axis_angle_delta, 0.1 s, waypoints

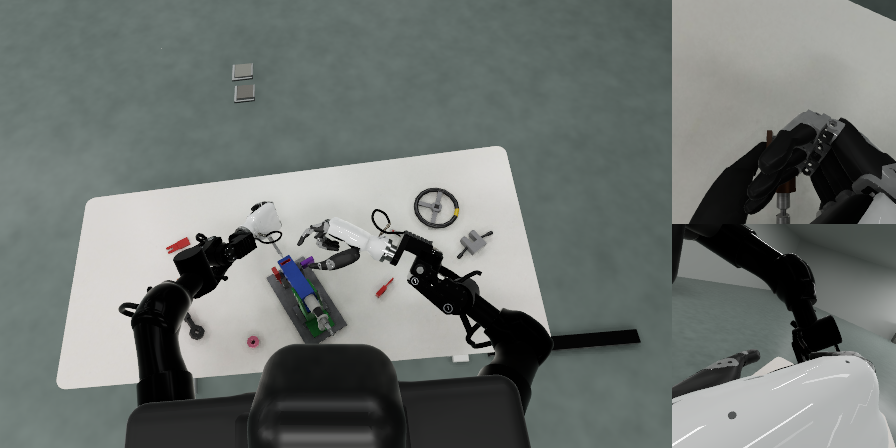R 362 26 333, -42 91 5, 86 38 35, 43, tips -36 114 223, -29 172 204, -40 120 159, -60 125 150, -80 130 142. L 565 162 48, 27 15 -95, 48 -88 -1, 31, tips 36 120 224, 31 168 207, 41 123 159, 61 128 151, 82 135 145. Camera 22 -29 1224, 41 -1 -91, -6 -100 -2

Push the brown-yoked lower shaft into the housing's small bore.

right position: -0.1 0.0 0.0; rotation: 0.22 0.95 0.23 0.5; gripper: 4.5; thumb: 0.0 0.1 0.0; index: 0.0 0.0 0.0; middle: 0.0 0.0 0.0; little: 0.0 0.0 0.0
left position: -0.3 0.1 0.2; rotation: 0.39 -0.15 0.91 0.4; gripper: 0.0; thumb: 0.0 0.0 0.0; index: 0.0 0.0 0.0
